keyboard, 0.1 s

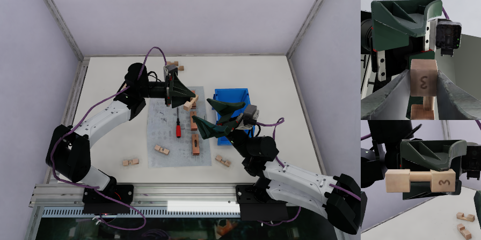R 66 605 368, -64 -54 55, 54 19 82, 87. L 28 612 422, 100 1 -4, 2 -98 22, 19. Camera 948, -1 88 48, 100 2 0

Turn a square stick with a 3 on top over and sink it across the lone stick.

R> a3 f4 w2 L> x19
